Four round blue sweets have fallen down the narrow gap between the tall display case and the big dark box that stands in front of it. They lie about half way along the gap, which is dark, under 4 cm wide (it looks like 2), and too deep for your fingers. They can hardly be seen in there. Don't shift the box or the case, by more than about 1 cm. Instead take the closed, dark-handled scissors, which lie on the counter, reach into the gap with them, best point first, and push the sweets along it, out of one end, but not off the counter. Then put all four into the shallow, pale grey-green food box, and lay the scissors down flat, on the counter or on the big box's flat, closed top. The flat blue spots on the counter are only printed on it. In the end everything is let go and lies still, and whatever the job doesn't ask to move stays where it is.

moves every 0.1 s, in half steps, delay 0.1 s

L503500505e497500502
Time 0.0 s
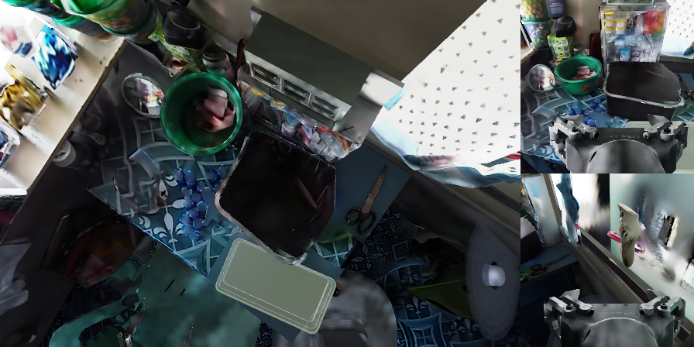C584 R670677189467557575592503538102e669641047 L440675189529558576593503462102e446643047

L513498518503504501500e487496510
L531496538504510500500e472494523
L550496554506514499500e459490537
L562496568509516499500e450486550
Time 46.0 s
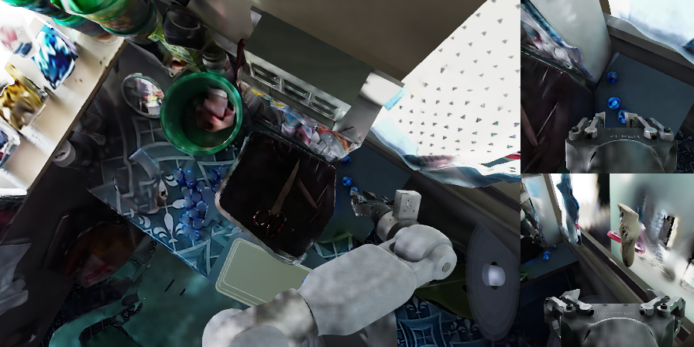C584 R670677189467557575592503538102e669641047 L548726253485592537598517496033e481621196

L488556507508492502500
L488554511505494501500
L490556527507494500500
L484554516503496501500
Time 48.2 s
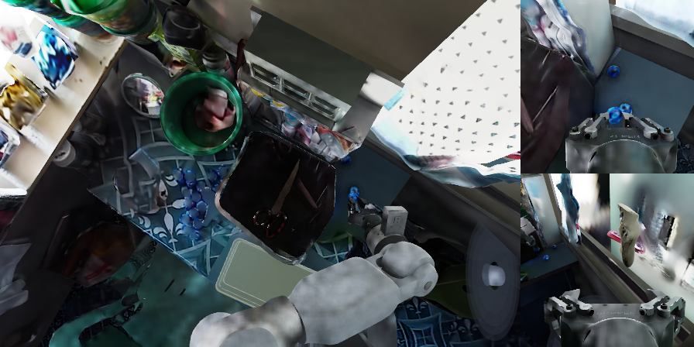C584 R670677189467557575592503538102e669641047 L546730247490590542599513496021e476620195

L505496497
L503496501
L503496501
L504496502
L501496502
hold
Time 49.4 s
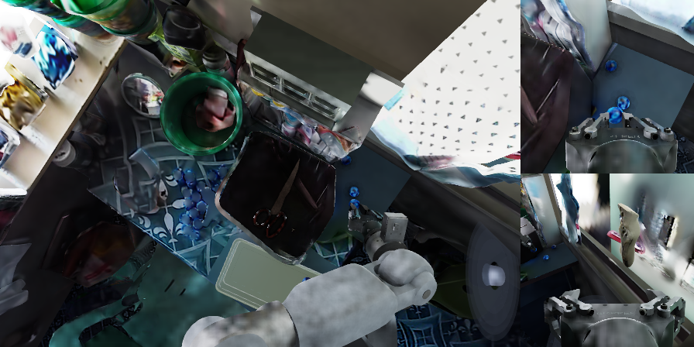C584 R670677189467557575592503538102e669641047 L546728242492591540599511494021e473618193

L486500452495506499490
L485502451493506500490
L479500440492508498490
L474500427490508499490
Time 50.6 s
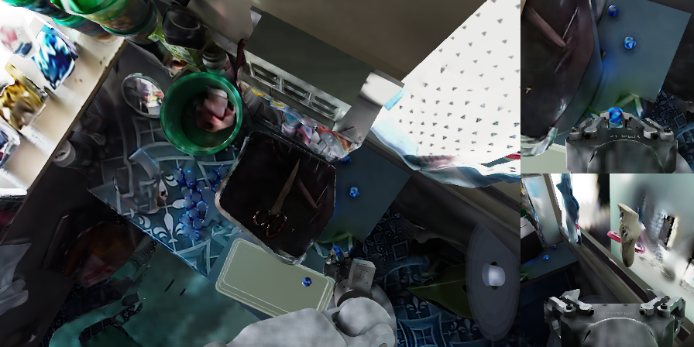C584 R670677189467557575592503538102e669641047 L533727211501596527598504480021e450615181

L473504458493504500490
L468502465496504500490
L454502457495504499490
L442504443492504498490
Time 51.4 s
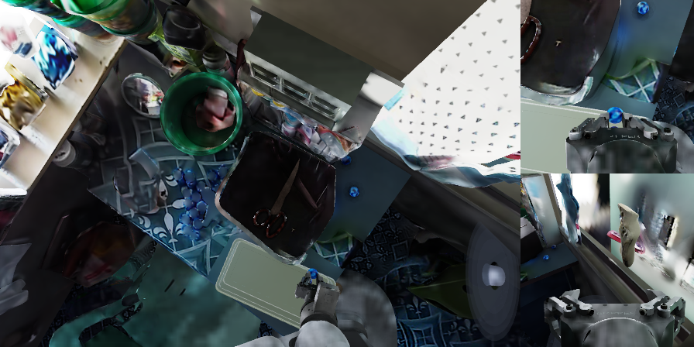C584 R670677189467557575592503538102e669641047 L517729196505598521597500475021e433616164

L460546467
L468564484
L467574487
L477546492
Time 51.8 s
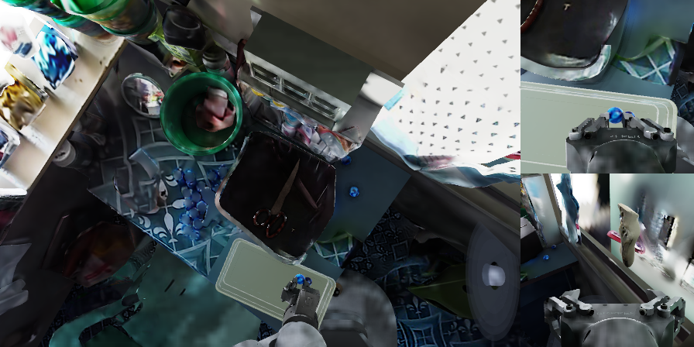C584 R670677189467557575592503538102e669641047 L510738191506598519596499472021e428620157

L488530495e512494516
L498528501e518490527
L494524501
L496516500
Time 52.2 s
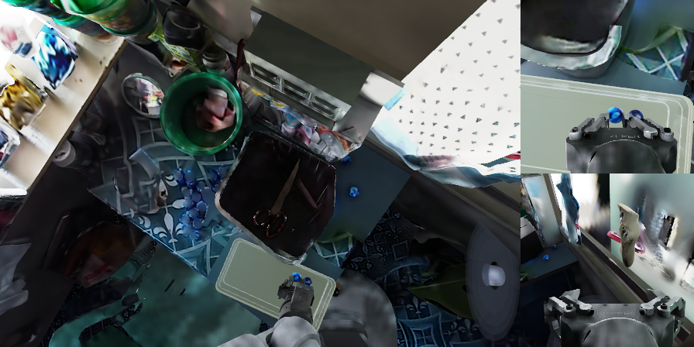C584 R670677189467557575592503538102e669641047 L508744190506598518596499473021e429620159

L497508499501500502514
L496506498500500500514
L496506498498500501511
L496504498e504496507
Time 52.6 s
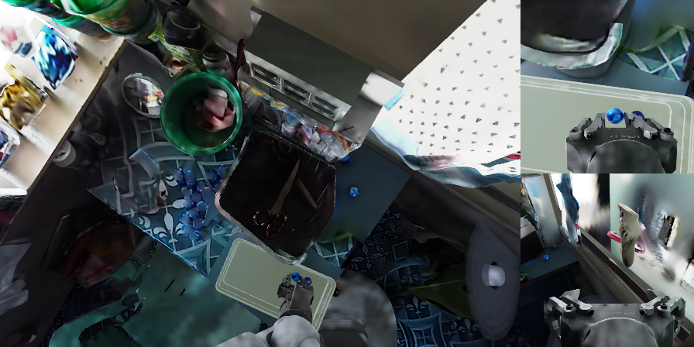C584 R670677189467557575592503538102e669641047 L508745190506598519596499473031e430620160

L497504499
L497504499
hold
L499482498
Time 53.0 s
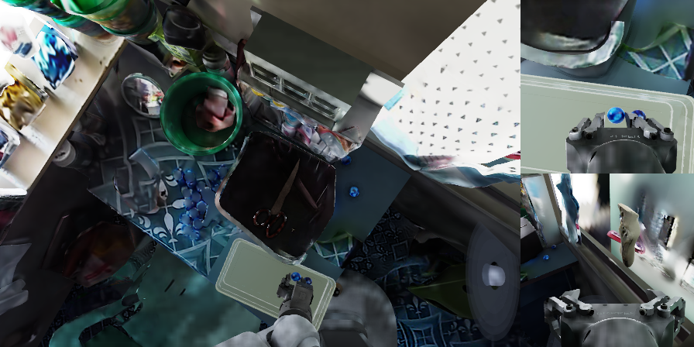C584 R670677189467557575592503538102e669641047 L508746190506598518596500473033e430620160

L499464498
L518430503
L537406509
L553420527504500500500
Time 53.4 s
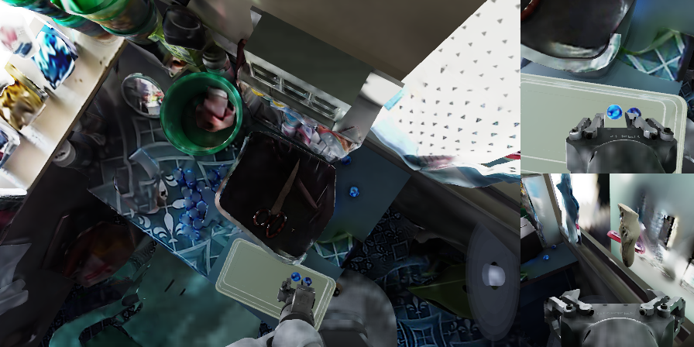C584 R670677189467557575592503538102e669641047 L509737190505598517597500474033e430616159

L553450539506498499500
L547466542504496500500
L547472549504496500500
L551478556506496499500
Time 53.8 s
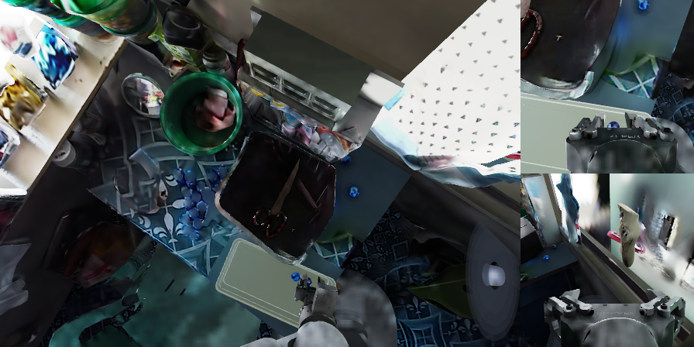C584 R670677189467557575592503538102e669641047 L520727196505598519597499476033e436611167

L549482557506494499500
L546486556504492500500
L546486559504494500500
L545486562505494501500
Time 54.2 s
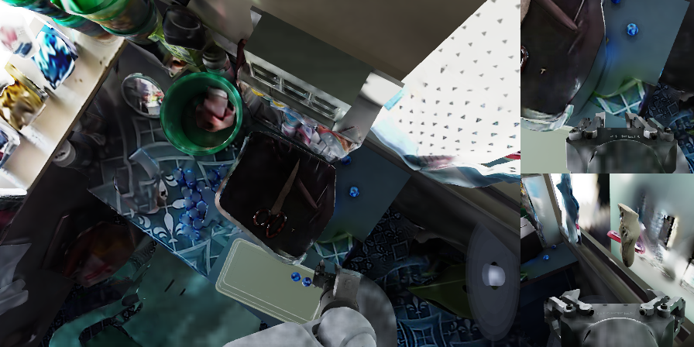C584 R670677189467557575592503538102e669641047 L530723206505597522598499479033e445610176

L541486564505492501500
L540486565506494499500e532522528
L536488567506494499500e526528524
L534490566503494498500
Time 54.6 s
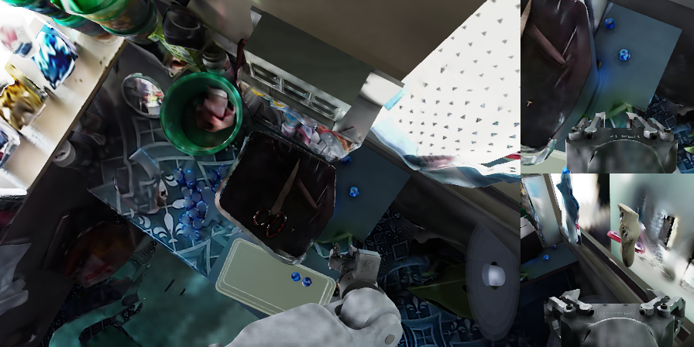C584 R670677189467557575592503538102e669641047 L538721219504596526599500483033e453611182

L533488569503494498500
L527490567504494500500
L520494542e518526515
L515496533500496500500e510532510
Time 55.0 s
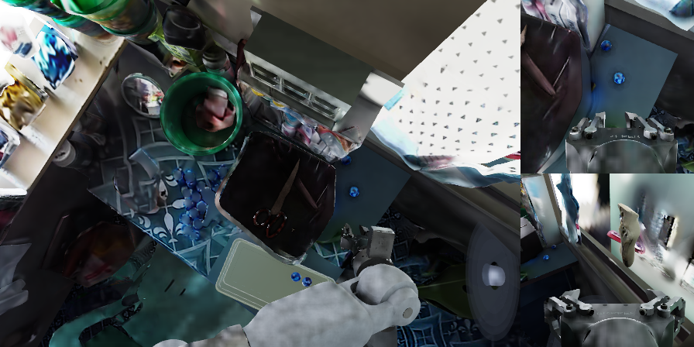C584 R670677189467557575592503538102e669641047 L544719231504596529599500487033e460613187

L514496531
L516494535502496499500
L513494527
L509496520
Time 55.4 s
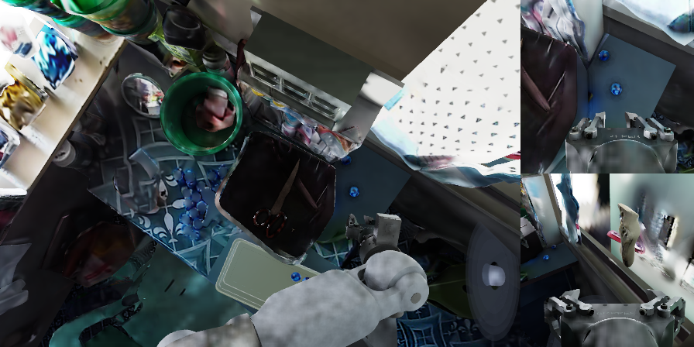C584 R670677189467557575592503538102e669641047 L547718237504596529599500489033e462617189

L510496517503500501500e507516505
L508498514e505518504
L508500507
L506496510500498500500
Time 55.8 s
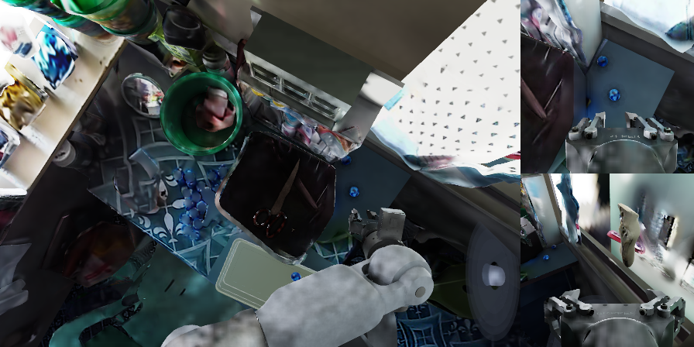C584 R670677189467557575592503538102e669641047 L548718240503595530599500489033e464619190

L506496510
L504498511
L504498507
L504498502
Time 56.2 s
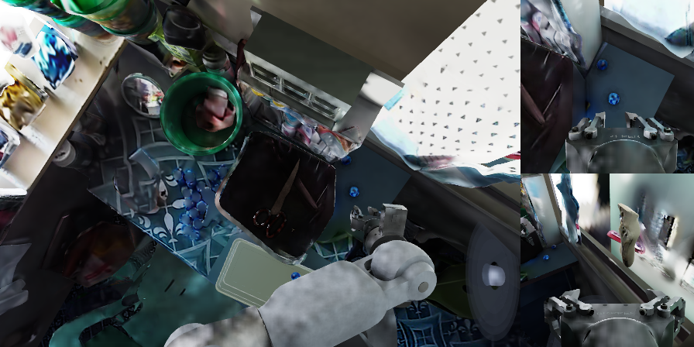C584 R670677189467557575592503538102e669641047 L549718242503595530600500490033e465619190

hold
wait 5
L502528511
L502556520
L496556514
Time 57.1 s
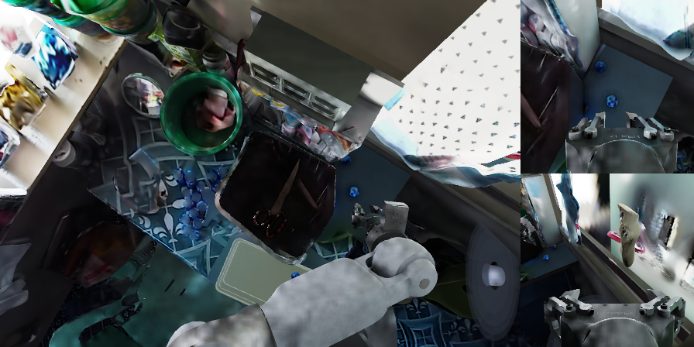C584 R670677189467557575592503538102e669641047 L550720244504595531599500490033e466620191

L495556515
L500562521
L495556512
L496554516e521506509
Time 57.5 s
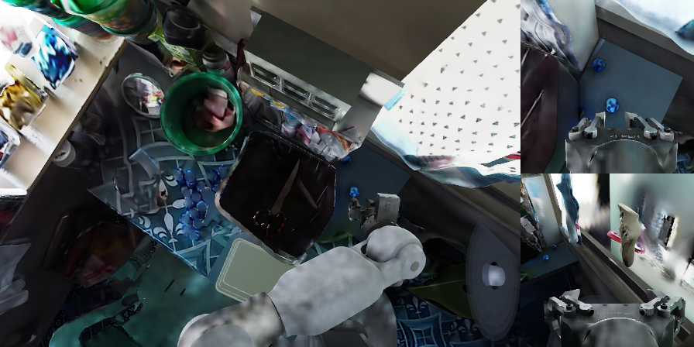C584 R670677189467557575592503538102e669641047 L551732247503595530600500490033e470626192

L500562523e529506511
L494554517
L492542514
L499536514
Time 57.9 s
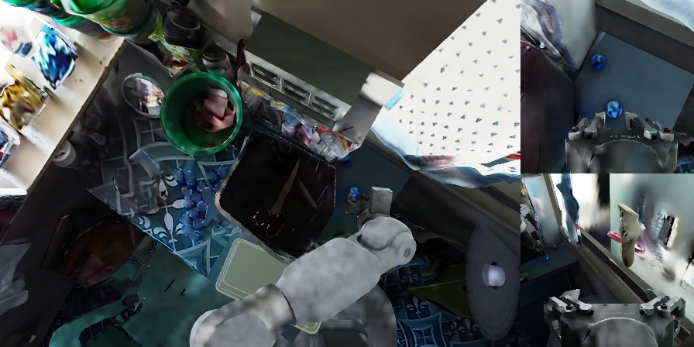C584 R670677189467557575592503538102e669641047 L551742250503595530599500490033e474628194

L497532511e520496507
L495522507e517486506
L495506507503500501477
L495502503502498499477
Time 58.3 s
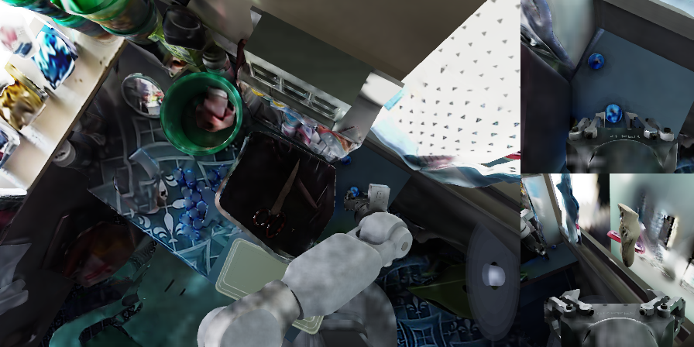C584 R670677189467557575592503538102e669641047 L551747252503595530599500490030e478629195

L498502501500500500484
L496502500500500500492
L498500501500500500492
L497500499500500500491
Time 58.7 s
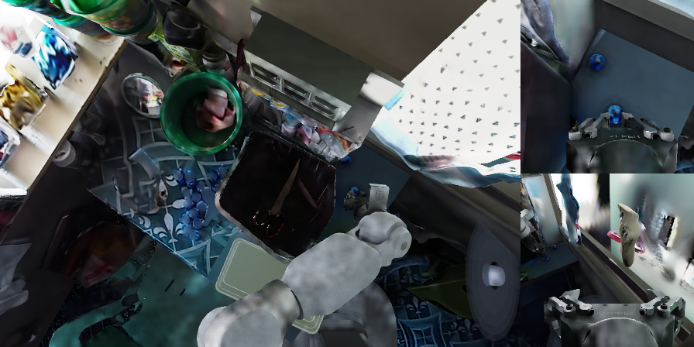C584 R670677189467557575592503538102e669641047 L551747252503595530600500490019e477628195

L497482495
L497464490
L496440481
L497424471502502499490
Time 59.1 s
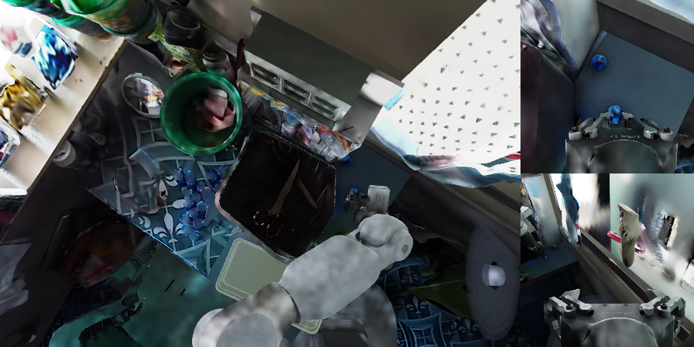C584 R670677189467557575592503538102e669641047 L550743250503595530600500490019e475625194

L494426453503508498490
L491436436503512498490
L494468453502508499490
L502490480
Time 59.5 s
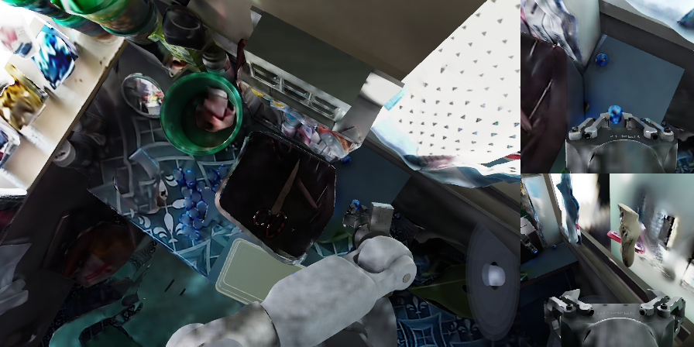C584 R670677189467557575592503538102e669641047 L548730242505595532599499486019e467618191

hold
hold
hold
L487498473497504502490
L477496444492506502490
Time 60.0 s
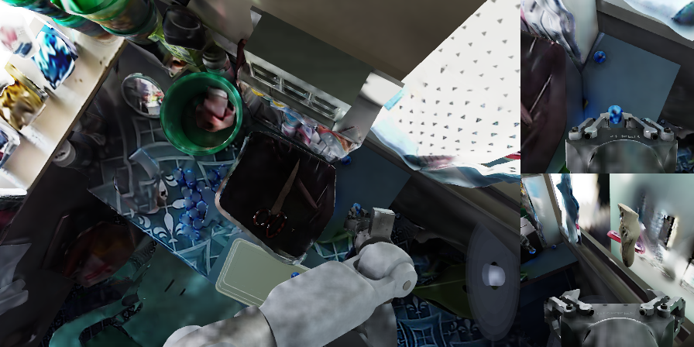C584 R670677189467557575592503538102e669641047 L548729240506595532599499485019e466617190

L474494427490508503490
L486496452494506501490
L483498454496506500490
L474498443494506501490e463506480
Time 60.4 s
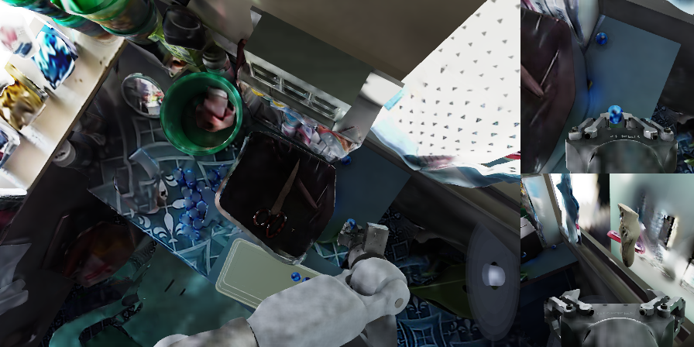C584 R670677189467557575592503538102e669641047 L543728229506596527598500481019e460615187

L470498427492508502490e458506476
L487498454496506500490
L484498456
L470498448498504501490
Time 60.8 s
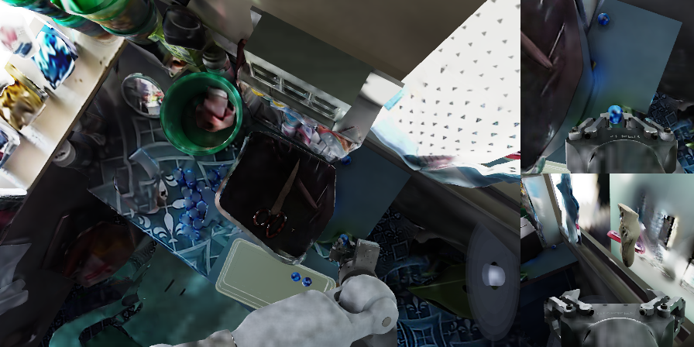C584 R670677189467557575592503538102e669641047 L539728219506597524598500478019e453616183

L460502431494504501490
L478500457
L478500457
L467500447498504501490
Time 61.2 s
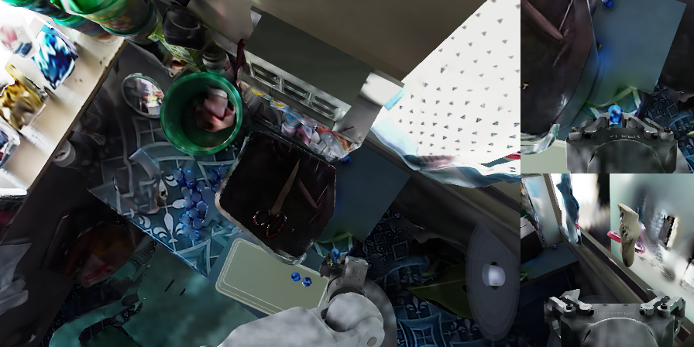C584 R670677189467557575592503538102e669641047 L533728209506597522597499477019e447615178

L458502432
L478500457
L479500456
L468500449498502501490
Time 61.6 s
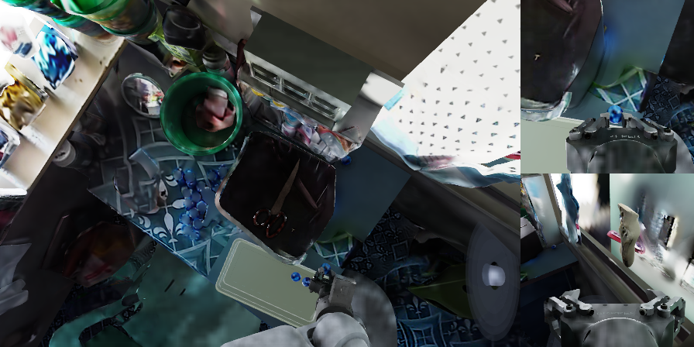C584 R670677189467557575592503538102e669641047 L527728200506598521597499475019e440615172

L460502431
L478500457
L478510457497502499490
L469518454498502501490
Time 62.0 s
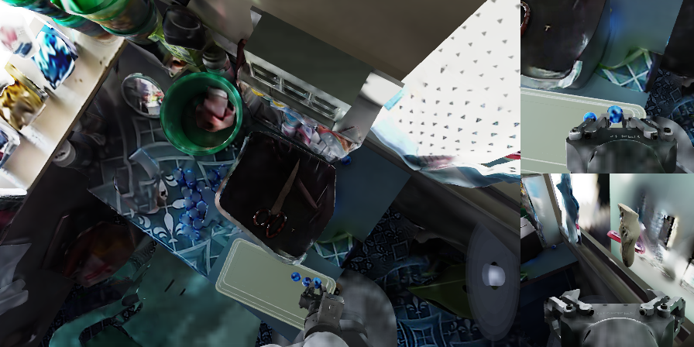C584 R670677189467557575592503538102e669641047 L520728190506598520597500475019e434616165

L463524436
L477542453
L486562471
L487574477
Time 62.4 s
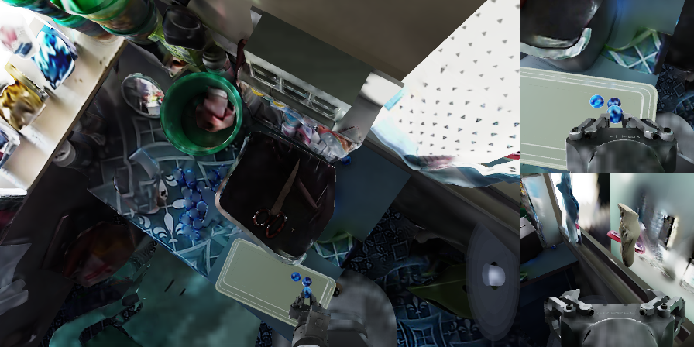C584 R670677189467557575592503538102e669641047 L515735182505598520596500474019e430619160

L490546487
L496530493e516490523
L501528502e521486529
L497524502
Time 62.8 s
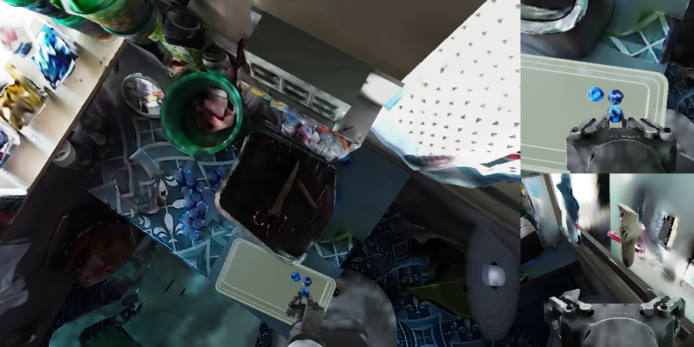C584 R670677189467557575592503538102e669641047 L514744180506598519597499474019e431622163

L497514502
L500506500500502500515
L499502498498502501515e507490508
L501502497497500499512e507490508
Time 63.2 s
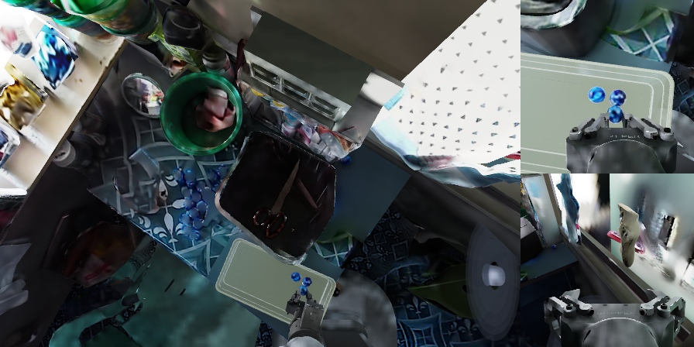C584 R670677189467557575592503538102e669641047 L513746180505598519596500473025e433621165

hold
hold
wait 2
L500480500
L500462500
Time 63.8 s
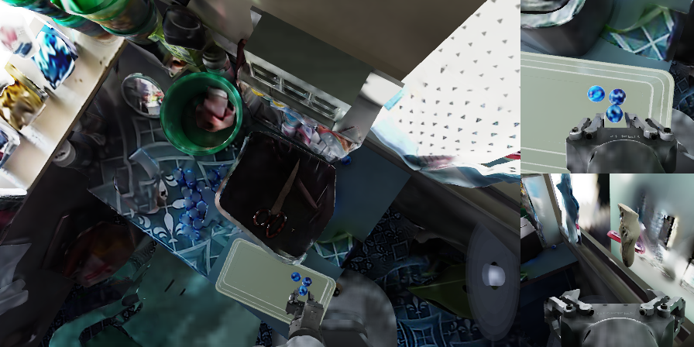C584 R670677189467557575592503538102e669641047 L513746180505598518596499474033e433620165

L511424512
L523396524
L535418549509496499500
L538458559512492500500
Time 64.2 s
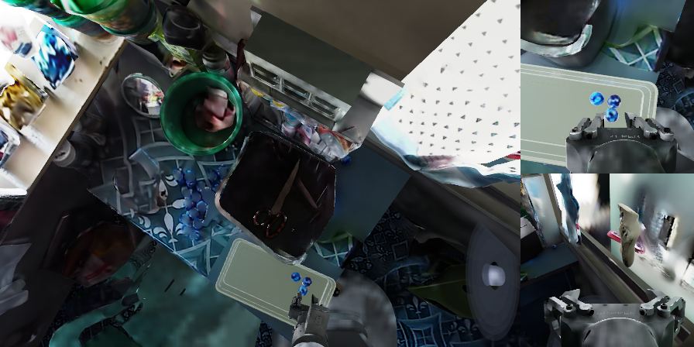C584 R670677189467557575592503538102e669641047 L516731183505598518597500475033e433613163

L539476560509490499500
L525484543507492500500
L524490546507492500500
L532492551507490500500
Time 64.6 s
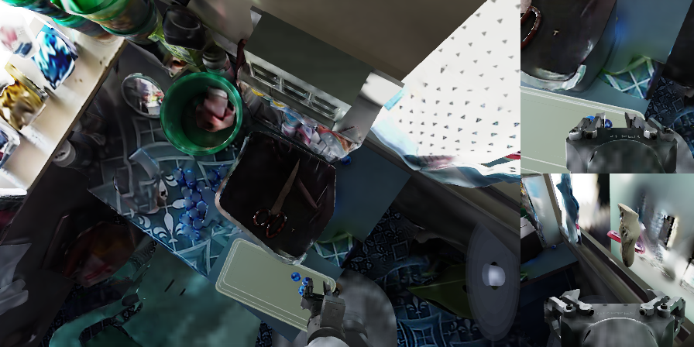C584 R670677189467557575592503538102e669641047 L522726193504597524598501481033e439610170

L539488568510486501500
L527492547507490500500
L525492548507492500500
L529492555507488500500e529520527
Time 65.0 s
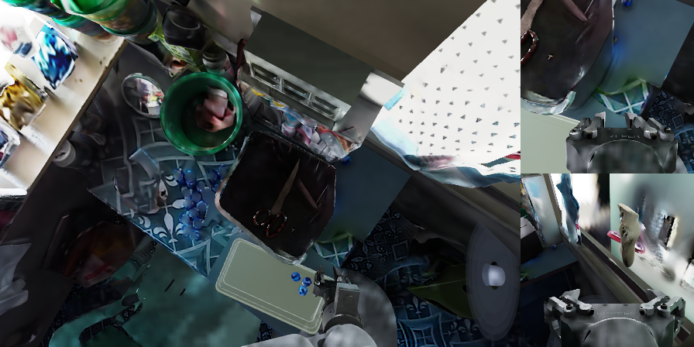C584 R670677189467557575592503538102e669641047 L528725203501596529599502489033e446611177

L539488568511486498500e535524533
L527492547506490499500
L525494548507490500500
L528494560510488501500
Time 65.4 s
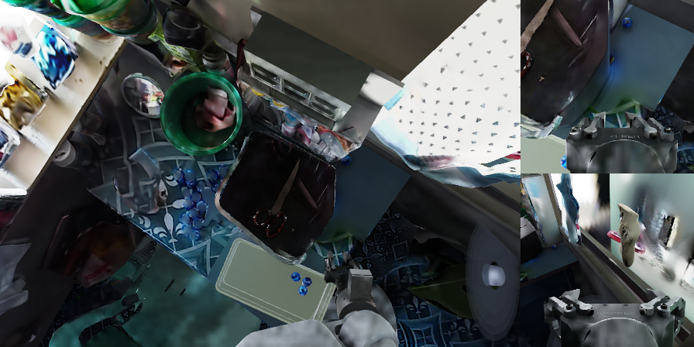C584 R670677189467557575592503538102e669641047 L534723214499594535600502497033e453613182

L533492569510486501500
L521494548507490500500e526516517
L520496551507490500500e525518516
L522498559509486499500
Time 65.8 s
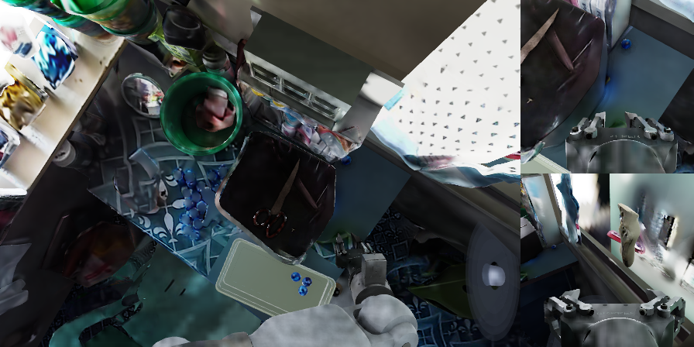C584 R670677189467557575592503538102e669641047 L539722225495591540600503505033e460615187

L529494574511484498500
L518496552507490500500
L514498552507488500500
L517500562509486499500
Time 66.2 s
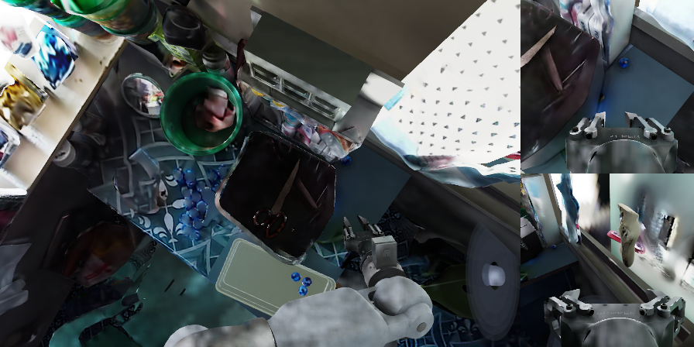C584 R670677189467557575592503538102e669641047 L543722236491589545599502514033e467617191

L520498571512484500500
L515498554507488500500
L513498543507490500500
L510498541507492500500
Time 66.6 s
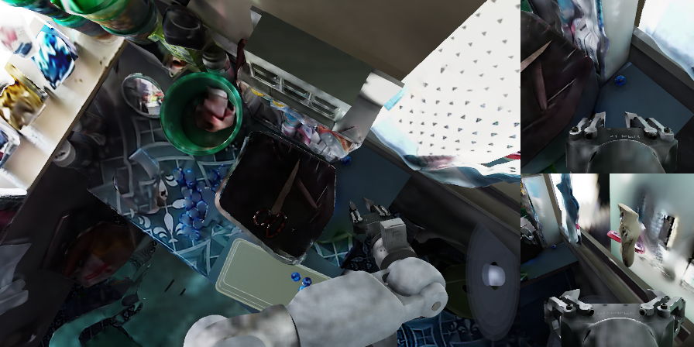C584 R670677189467557575592503538102e669641047 L547721248487586549597501523033e475619194

L511500535504492500500
L508498530504492500500
L510498525504494500500
L508500518
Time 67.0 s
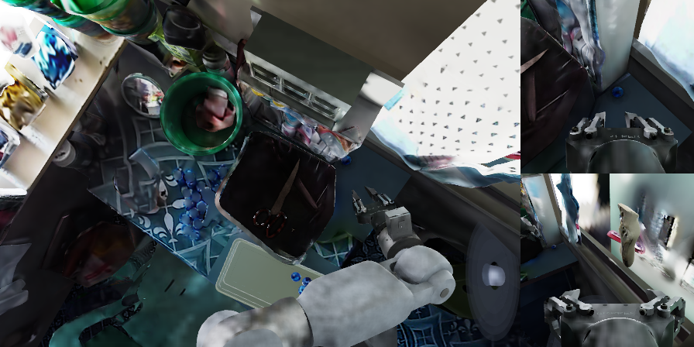C584 R670677189467557575592503538102e669641047 L548721254484584552596501528033e479620195

L505500516
L505498513502498499500
L509498511
L508498509502498499500
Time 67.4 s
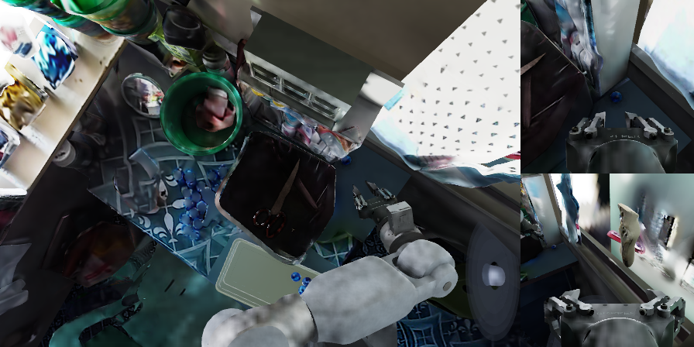C584 R670677189467557575592503538102e669641047 L549721257483584552595500530033e481621196

L506498510
L508500509502498499500
L506500506
L505500501
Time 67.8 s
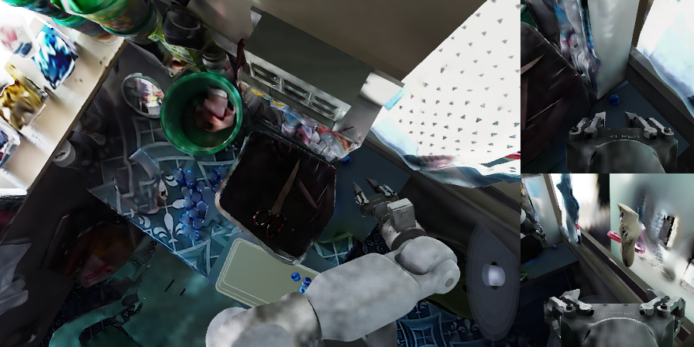C584 R670677189467557575592503538102e669641047 L549722259483583553595500532033e482621196

L505498501
L505498501
L504498500
L504498500
hold
L500524516
L493550532
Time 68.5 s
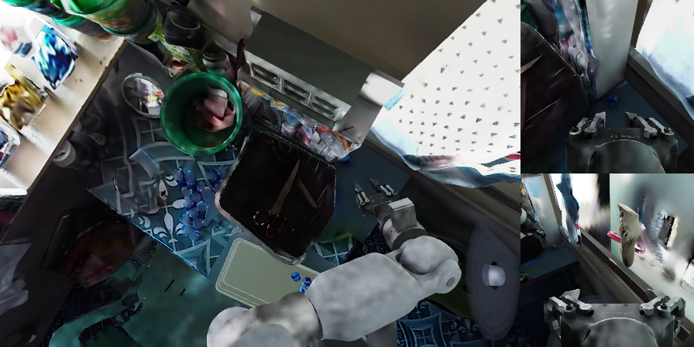C584 R670677189467557575592503538102e669641047 L550722260483583553595499531033e483622196

L485548527
L482548529
L489552537
L484548528
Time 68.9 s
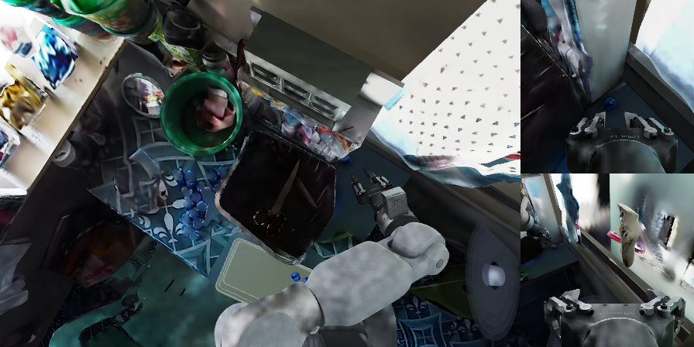C584 R670677189467557575592503538102e669641047 L549731266484583553595498531033e485627197

L485546530
L487552538
L483548526
L482536522
